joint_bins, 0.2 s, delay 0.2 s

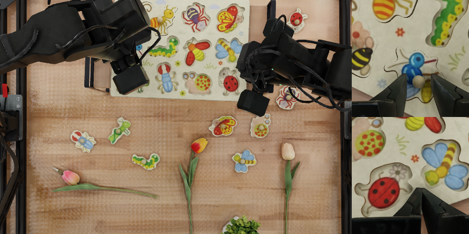R joints -18 79 57 -35 0 0, 119 -128 164, 19 52 -83, 94 -34 1, 0. L joints 24 101 85 -61 0 0, 157 116 166, 11 -23 -97, -91 -42 0, 25. Camera 3 5 871, 1 1 -100, 0 -100 -1

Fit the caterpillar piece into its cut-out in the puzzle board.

128 128 128 128 128 128 0 115 116 126 125 124 126 83
